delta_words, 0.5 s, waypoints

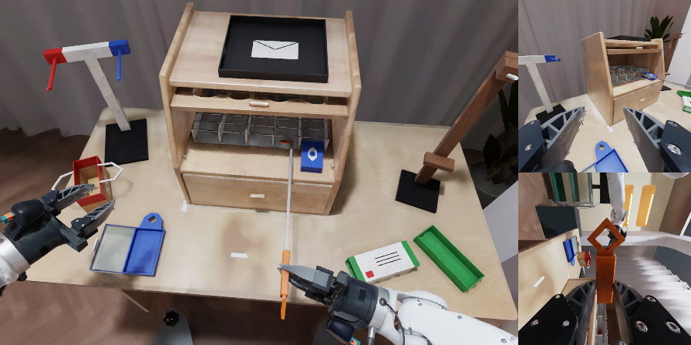R 46 617 199, -94 -2 35, 3 -100 1, 24. L -319 568 325, 56 26 79, 82 0 -58, 60. Camera 821, 0 83 56, 100 0 0

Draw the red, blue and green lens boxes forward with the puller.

R right 9 up 4 away 76 tipaway 0 close 24 L right 0 close 1
